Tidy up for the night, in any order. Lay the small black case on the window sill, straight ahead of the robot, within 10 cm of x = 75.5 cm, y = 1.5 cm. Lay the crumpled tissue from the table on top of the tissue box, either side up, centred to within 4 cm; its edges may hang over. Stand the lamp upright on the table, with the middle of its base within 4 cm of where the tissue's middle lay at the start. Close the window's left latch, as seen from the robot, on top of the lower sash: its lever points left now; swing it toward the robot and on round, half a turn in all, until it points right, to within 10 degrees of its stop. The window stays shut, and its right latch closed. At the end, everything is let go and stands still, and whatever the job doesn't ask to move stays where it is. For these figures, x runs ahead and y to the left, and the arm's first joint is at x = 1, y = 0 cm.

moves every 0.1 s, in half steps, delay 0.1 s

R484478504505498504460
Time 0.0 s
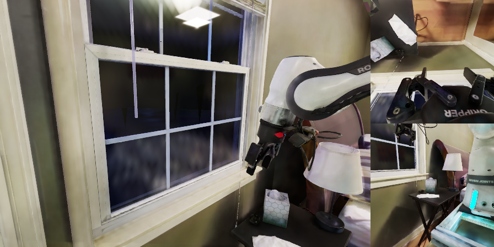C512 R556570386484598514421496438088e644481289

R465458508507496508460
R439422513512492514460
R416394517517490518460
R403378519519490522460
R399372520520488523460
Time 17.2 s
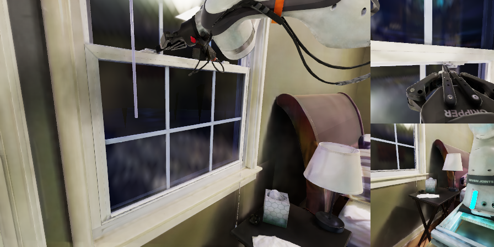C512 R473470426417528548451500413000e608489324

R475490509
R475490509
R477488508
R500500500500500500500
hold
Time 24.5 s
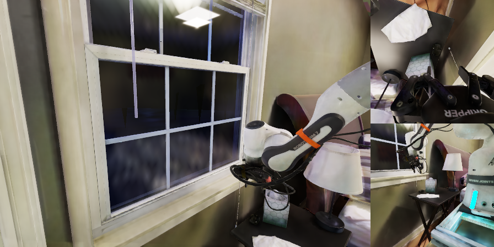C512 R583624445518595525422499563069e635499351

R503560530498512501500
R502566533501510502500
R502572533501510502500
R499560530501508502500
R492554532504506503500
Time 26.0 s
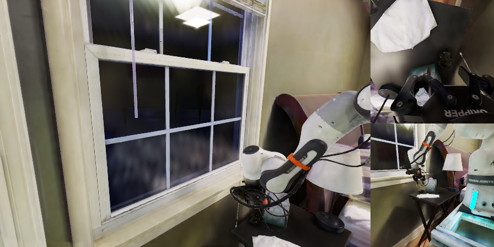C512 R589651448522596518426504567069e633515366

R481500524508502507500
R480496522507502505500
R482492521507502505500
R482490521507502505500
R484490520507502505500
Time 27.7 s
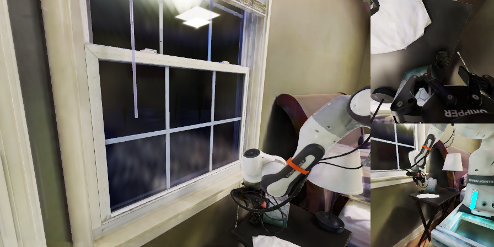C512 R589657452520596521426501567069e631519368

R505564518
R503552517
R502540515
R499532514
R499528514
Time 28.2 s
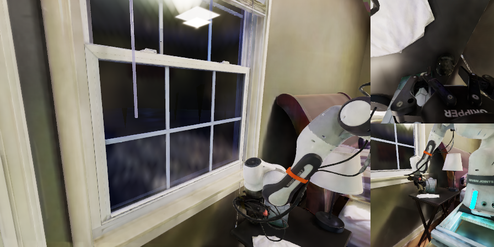C512 R590667453520596521425501566069e631525372

R500526512
R499520510
R500522509
R500522509
R499520507
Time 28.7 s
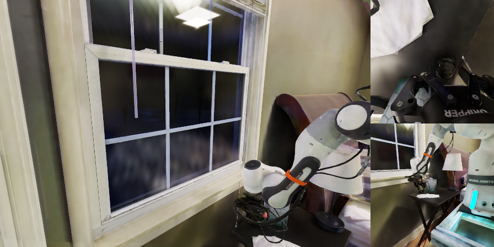C512 R591669454520596521425501566069e630528373

R499516507
R498512505
R498510505
R497508504
R497508504500498500460
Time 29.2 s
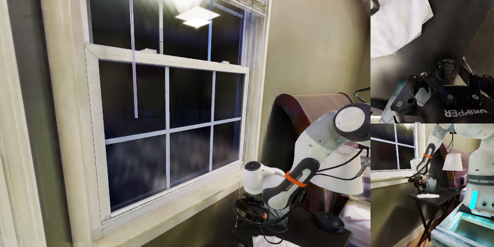C512 R591671455520596522425500566069e630529374

R499506503500498500460
R499506503500500500460
R498502501500500500460
R500500500500500500460
R499500498500500500460
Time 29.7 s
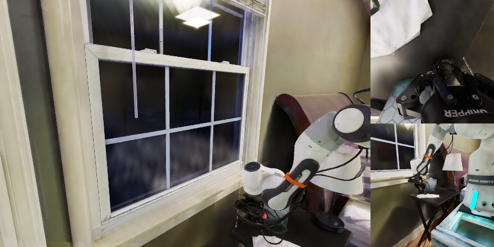C512 R591671455520596522425500566046e630529374

R499500498500500500460
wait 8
R499474494
R500446491
R493402483500494500490
R490362474500490500490
R479338459497478499490
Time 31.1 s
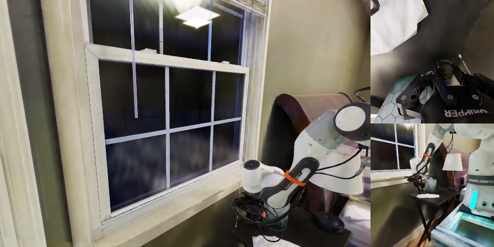C512 R587665457518595524423498564046e630525371

R475328447495468496490
R470344441494458494490
R468364438493452492490
R466390439493450492490
R464408444492448493490
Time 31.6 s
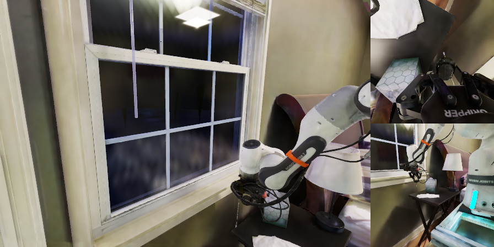C512 R576639453511595529410497543046e630510362

R461418451492446493490
R460422456494446494490
R455424461495446496490
R453424460495446496490
R447428463496448497490
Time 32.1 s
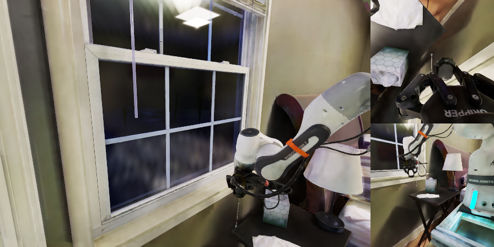C512 R563627448502595530401499511046e631504357

R444432465498450497490
R453444469498460497490
R449452474498466497490
R442458478498470497490
R431458483497472495490
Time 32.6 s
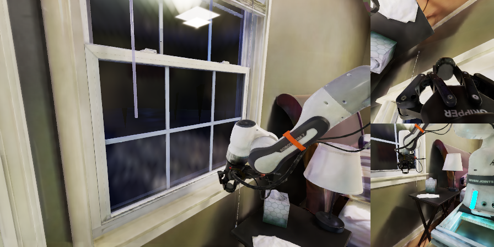C512 R549618444494595530401498486046e630502355

R450468489497480495490
R441480492495486496490
R433490494495490496490
R419498495494492494490
R439500497494496494490
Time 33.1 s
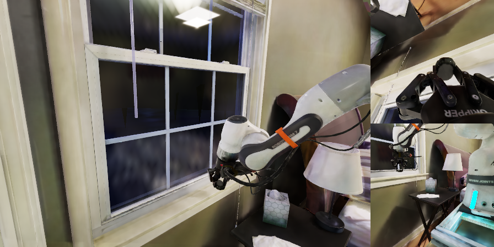C512 R536614442491595531403499477046e625504355

R437508503495498496490
R443512509495500496490
R444516511497502495490
R456512511497502495490
R474520510497502495490
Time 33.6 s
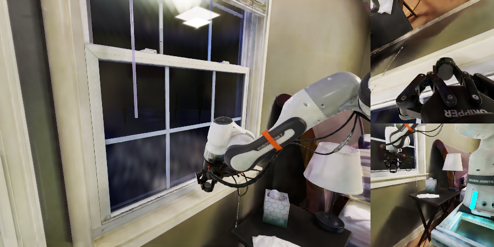C512 R523617440491595529403498475046e619509359

R491524512
R502526512499502494490
R507522512502502495490
R504516511
R503512510
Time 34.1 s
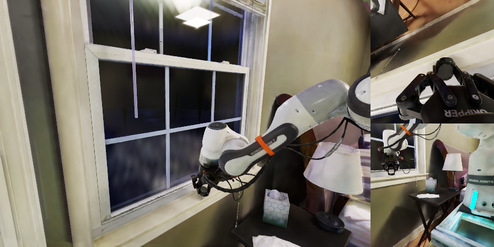C512 R521623441492596528403499475046e616513361

R501510511
R501510511
R501508511
R503506510
R502506508
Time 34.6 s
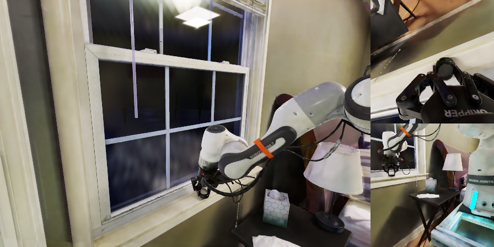C512 R521625441493596528403500476046e615514362

R502506508
R502506508
R502506508
R502506508
R504506507
R503506505
R505506504
R504506503
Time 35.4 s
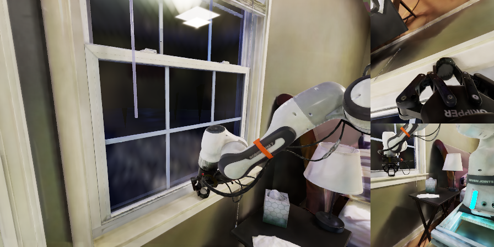C512 R521625442493595529403500476046e614514362

R504506503
R503506501
R503506501499500498520
R503506501497500499520
R504506500497500499520
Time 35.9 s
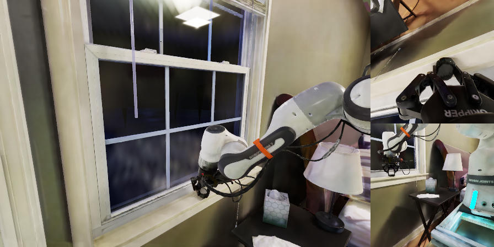C512 R521625442493595529403500476052e614514362

R503502501499500498514
R498492501
R499490498
R499490498
R501492497
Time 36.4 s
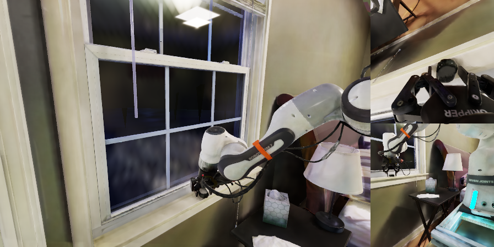C512 R521626442493596528403500476066e614515362

R503492498
R503494498
R505494497
R505494497
R511468491
R515438485
R540430473496504500500
R567434460491508500500
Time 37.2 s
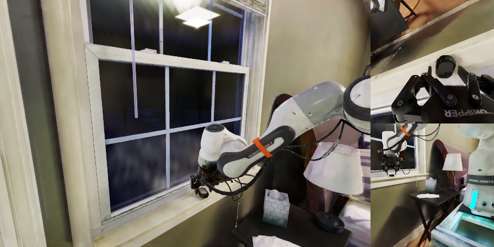C512 R521621442493595529403500476066e615512360

R593448453488510500500
R609476449488512500500
R614496446487514498500
R612510442488514500500
R586510450489510501500
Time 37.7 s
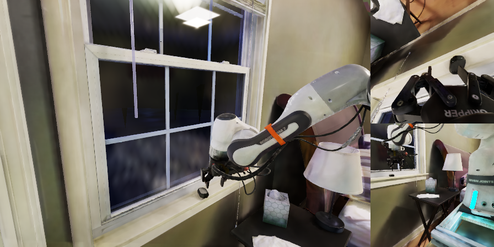C512 R537615438497597524401501484066e622503354

R581512453491510505500
R582516454491510505500
R588520453491512505500
R573516459494510506500
R574518461494510506500
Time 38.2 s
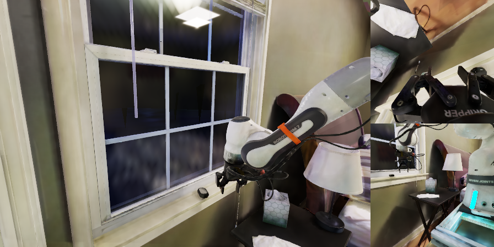C512 R553619432500598518400501491066e628498349

R576520460494510506500
R584526458494510506500
R569520464497508506500
R572524465497508506500
R574526464497510506500
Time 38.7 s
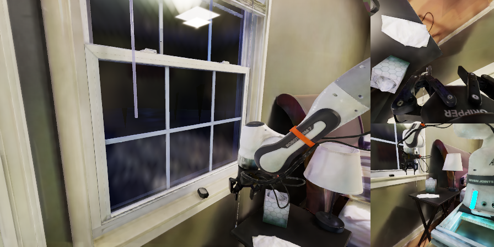C512 R566624428500599513400501496066e632495346

R581532464496510505500
R568526469498510505500
R569528471498510505500
R573530471498510505500
R581534469497510504500
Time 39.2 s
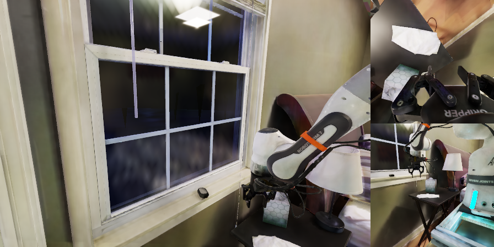C512 R579631423501600509400501501066e635494344

R568526474498508505500
R568528474498508505500
R571530472498510505500
R578534468497510504500
R565526473498510505500
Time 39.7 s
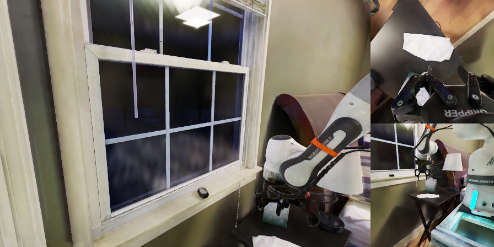C512 R593638419502600506400501506066e638493344

R565528473498510505500
R568530474498510505500
R571534472498510505500
R559530474498508505500
R553528475498508505500
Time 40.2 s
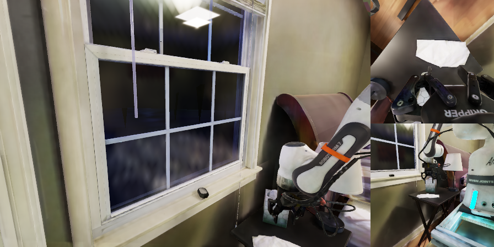C512 R607644415503600502401502512066e641494344

R544526480498506505500
R536526482501506506500
R531524485501504506500
R524524486501504506500
R518522488501502506500
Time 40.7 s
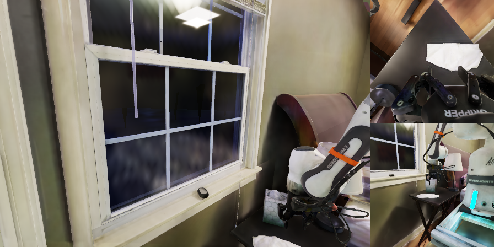C512 R615647413503600500401503516066e644494345

R515520490501502506500
R513518490502502508500
R512516493504502507500
R514516492503502505500
R510516492503502505500
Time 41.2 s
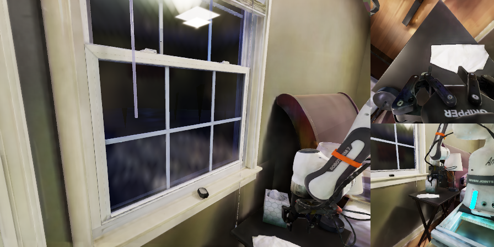C512 R618649412503600499402503517066e645495345

R503512494503500505500
R499510494504500507500
R497510495504500507500
R498508497504500507500
R498508497503500505500
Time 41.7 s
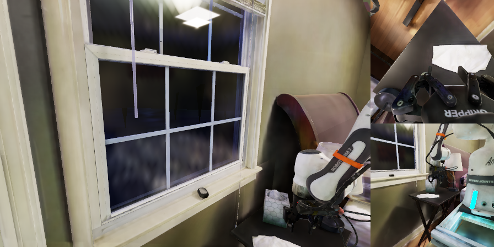C512 R619649411502600499402502517066e645495346

R498508497
R498506497
R497502499
hold
hold
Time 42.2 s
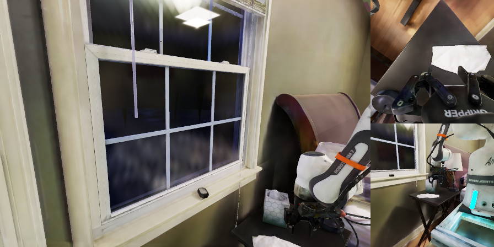C512 R619651411500600500402500517066e647496346

hold
R505520497
R511544496
R517566493
R517578493
R511576496
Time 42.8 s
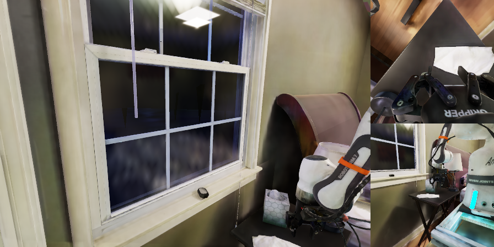C512 R622657409500600500401500516066e647498350

R506564503
R502552512
R502542515
R500536516
R500532516
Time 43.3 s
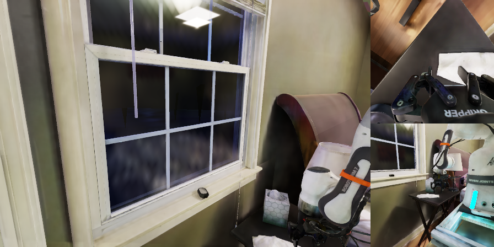C512 R623666408499600499401499516066e648504356

R501528513
R501526513
R502524512
R502526512
R502520512
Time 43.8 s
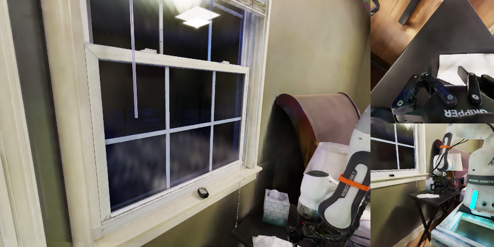C512 R623670408499600499401499516066e647507359

R501516513
R501510513
R502508512
R502506512501502497460
R502506512501502497460
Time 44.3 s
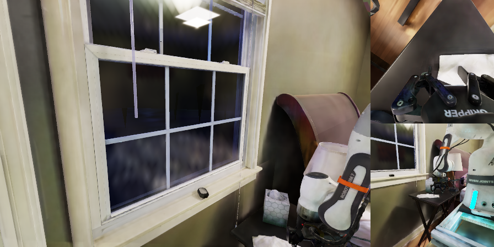C512 R623671408499600499401499516064e646508360

R501506511501502497460
R507508505500504496460
R515510503498504497460
R507516496496502497466
R497516495497500499476
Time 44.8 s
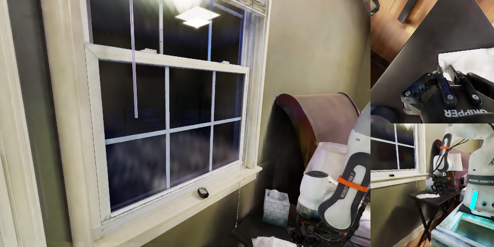C512 R624670410500600502402500517013e645508360

R489516492496500500487
R487516493496500500491
R489514492496500500491
R489514492496500500491
R489514492
R489514492
R489514492
R489514492
R489512492
R489512492
R489512492
R489512492
R489512492
R489512492
R489512492
R489512492
R483486494497492499491
R476458495497486499491
R468414500497472499491
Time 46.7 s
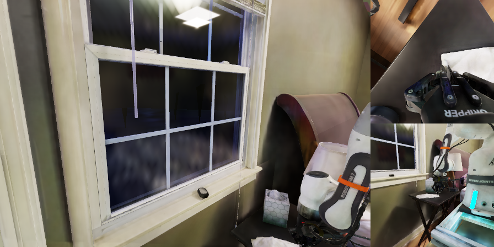C512 R623669410499600502401499515009e646506358

R470374500496462497491
R485350506497454495491
R497342502498450492491
R501354497498448492491
R500370496496446493491
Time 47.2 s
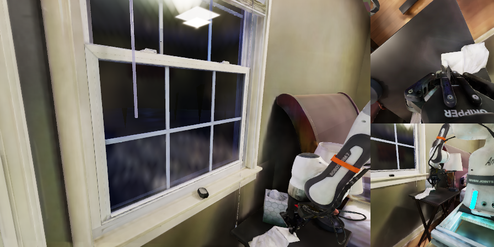C512 R613648417497600502401497488009e647498348

R498388497496446493491
R498400501496444493491
R498408508496444493491
R495412516497444495491
R496414521497446495491
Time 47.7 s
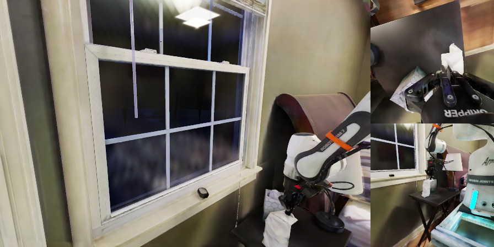C512 R609631420498600502411499455009e645490338

R495414524495446496491
R494416526495446496491
R496416530495444496491
R500420537495444496491
R503424542496444497491
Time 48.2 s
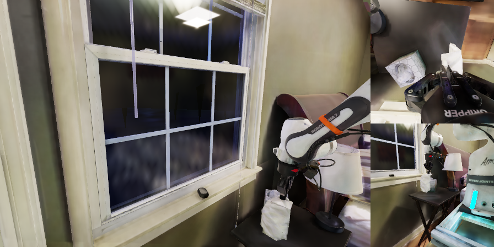C512 R606618428500600502431501427009e643488335

R517438555495450498491
R526452568496456500491
R531468568494462501491
R537490575494470501491
R542506580494478501491
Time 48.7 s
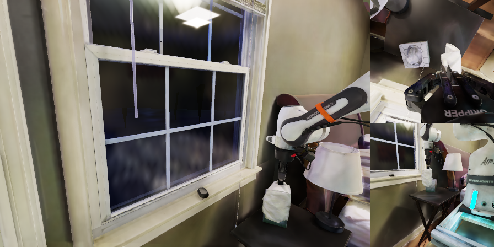C512 R609609440501600503452503412009e646491338

R536512576494482501491
R535520579492486502491
R532522583494490501491
R527518574494492501491
R528522576496494500491
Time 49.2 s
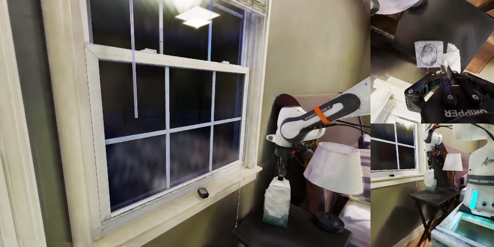C512 R617613455500600502457502410009e652499349

R532526578496494500491
R530522570495494498491
R531530572495494498491
R530538575496494500491
R523530558496494500491
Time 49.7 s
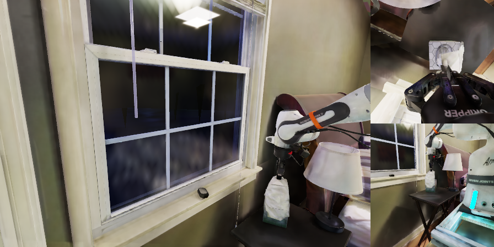C512 R622619467500600502457502410009e655509359

R523538558496496500491
R525542557496496500491
R520534548496494497491
R519534547496494497491
R518532540497494499491
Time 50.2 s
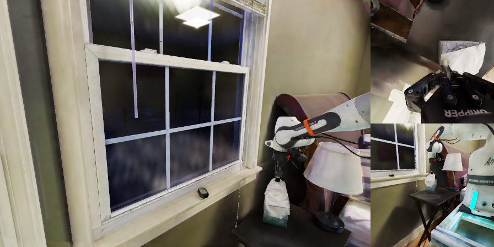C512 R626628476500600501457501410009e655519366

R516528537
R517518530
R514514524
R512510521496496497491
R512506518496496497491
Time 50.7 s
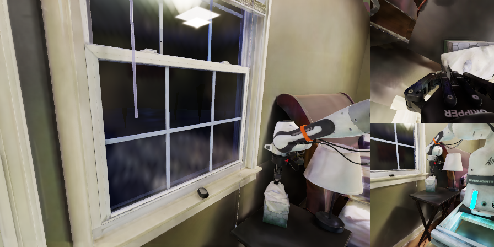C512 R627634481499600501457501410009e654526371

R511506517496496497491
R511504517496494497491
R510506515496494497491
R510504515497494499491
R510500510
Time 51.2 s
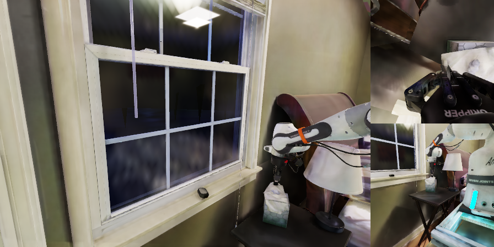C512 R628637483499600501457500410009e654530372

R509496509
R509492504
R508490502
R508488502498496497491
R508488502498496497491
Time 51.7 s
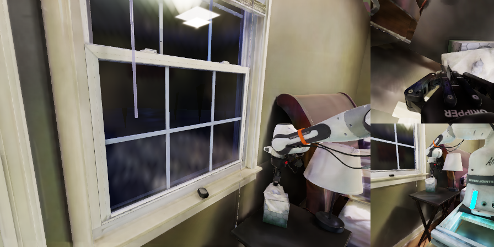C512 R629638484499600501458500409009e653531373

R505490502
R503492501
R502494499
R501498497
hold
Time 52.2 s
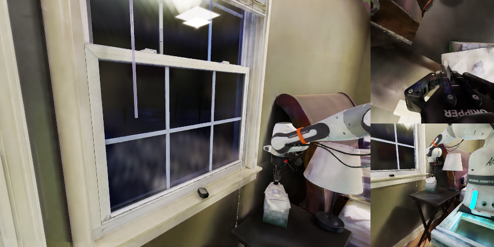C512 R629636485501600500459500409009e653531373

hold
R498498497
R498498497
R498498497
R498498497
R498498497
R498498497
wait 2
